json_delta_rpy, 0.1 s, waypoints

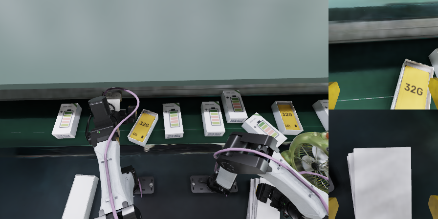R -63 -376 124, 38 -15 -91, -38 -92 -1, 94. L 273 218 217, 80 -4 -59, -4 -100 2, 94. Camera -138 28 849, 54 0 -84, -2 -100 -1

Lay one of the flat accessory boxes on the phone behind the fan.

{"right": {"position": {"x": -2.3, "y": -1.5, "z": -19.5}, "rotation": {"roll": -0.6, "pitch": -0.3, "yaw": 0.5}}}
